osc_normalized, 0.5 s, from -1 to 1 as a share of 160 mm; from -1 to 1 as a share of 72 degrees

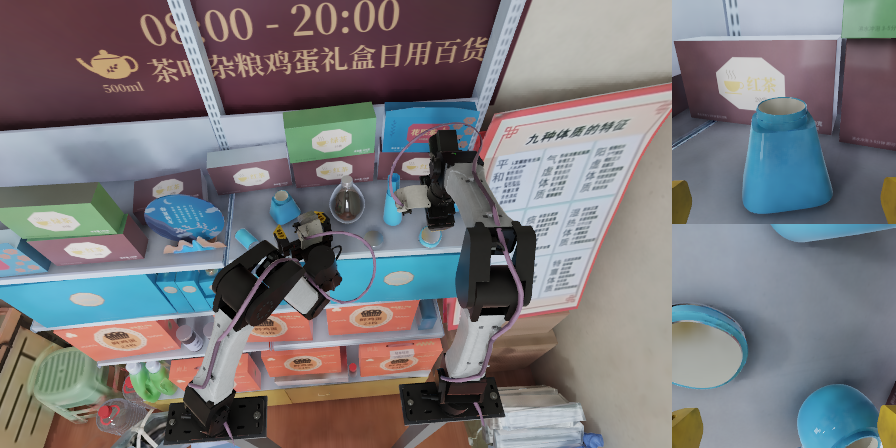R 416 -275 88, 31 -4 -95, 95 4 31, 76. L 414 61 69, 92 39 4, 39 -92 -1, 82. Camera -153 -19 867, 57 -2 -82, -7 -100 -3

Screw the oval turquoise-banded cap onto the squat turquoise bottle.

[0.098, -0.063, 0.002, 0.003, 0.075, 0.064, -0.61, 0.000, 0.000, 0.000, 0.000, 0.000, 0.000, -0.75]
